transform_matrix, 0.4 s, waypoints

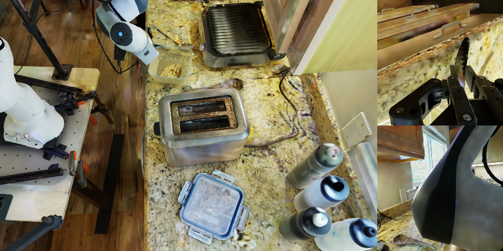R 386 360 28, 11 62 -78, 7 78 62, 19. Camera 578 -461 883, -2 46 -89, 100 3 -1
matrix: -0.991 0.075 0.107 0.386 0.125 0.778 0.616 0.360 -0.037 0.624 -0.781 0.028; gripper: 0.019

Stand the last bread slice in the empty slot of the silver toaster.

matrix: -0.992 0.065 0.106 0.385 0.116 0.783 0.611 0.361 -0.043 0.618 -0.785 0.027; gripper: 0.034
